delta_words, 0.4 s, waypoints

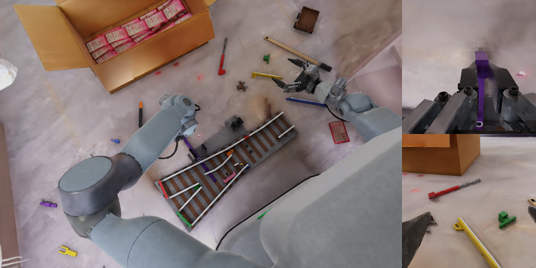R 294 987 506, -74 27 62, 64 1 76, 101. L -65 1056 259, -1 100 0, 81 0 59, 12. Camera 1089, 0 97 25, 100 0 0

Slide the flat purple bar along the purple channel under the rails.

L right 5 down 1 near 7 tipaway 0 close 12
